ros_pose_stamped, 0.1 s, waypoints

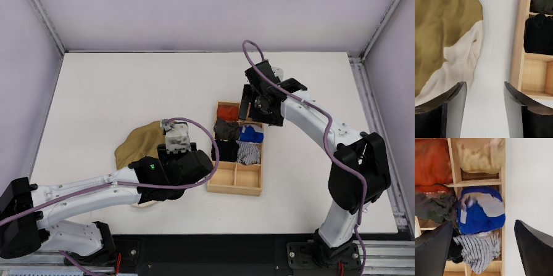R 369 -130 125, 50 0 -86, -13 -99 -8, 71. L 213 84 146, 80 -3 -59, 3 -99 10, 40. Camera -171 13 947, 50 1 -87, 2 -100 0
right_pose: {position: {x: 0.3693, y: -0.1298, z: 0.1253}, orientation: {x: -0.963, y: 0.075, z: -0.260, w: 0.020}}
right_gripper: {position: 0.0708}
left_pose: {position: {x: 0.2126, y: 0.0836, z: 0.1456}, orientation: {x: 0.892, y: 0.037, z: 0.449, w: 0.036}}
left_gripper: {position: 0.0402}

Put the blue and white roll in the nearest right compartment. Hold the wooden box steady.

right_pose: {position: {x: 0.3714, y: -0.1190, z: 0.1152}, orientation: {x: -0.968, y: 0.052, z: -0.246, w: 0.017}}
right_gripper: {position: 0.0705}
left_pose: {position: {x: 0.2219, y: 0.0432, z: 0.1430}, orientation: {x: 0.873, y: 0.030, z: 0.486, w: 0.028}}
left_gripper: {position: 0.0397}
